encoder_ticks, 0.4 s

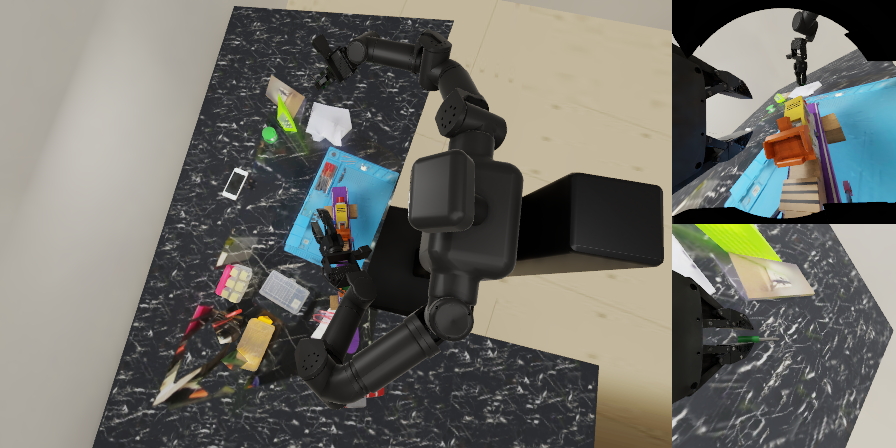R joints -24 -59 24 -60 -97 42 -26, 478 -594 19, 41 -16 -90, -58 -80 -13, 25. L joints 95 136 35 -130 -58 49 -3, 358 -11 145, 54 -73 -42, 19 59 -79, 64. Camera 245 211 1259, 4 -19 -98, -98 -21 0
1778,1380,2320,1363,942,2530,1752,25,3134,3591,2445,570,1390,2602,2011,64

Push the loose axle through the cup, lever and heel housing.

1784,1378,2318,1359,940,2526,1758,5,3134,3591,2445,570,1390,2602,2011,65
